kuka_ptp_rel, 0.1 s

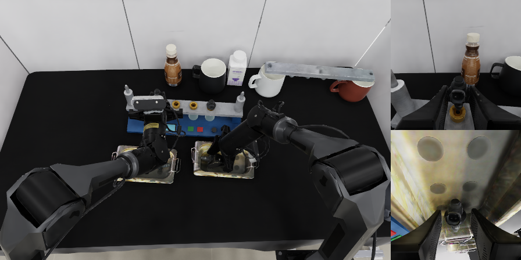R joints 16 109 -64 42 51 86, 307 -95 26, -6 53 -84, -99 10 13, 38. L joints -45 115 -66 -60 -49 41, 466 54 130, 97 -3 -23, -4 -100 -2, 27. Camera -1 -10 755, 49 -5 -87, -7 -100 2

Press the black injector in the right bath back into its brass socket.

R: PTP_REL {A1 -0.04, A2 0.02, A3 0.08, A4 0.03, A5 -0.06, A6 -0.11}
R: GRIP(39.5)
L: PTP_REL {A1 -0.03, A2 0.31, A3 0.18, A4 -0.16, A5 0.15, A6 -0.04}
L: GRIP(0.0)
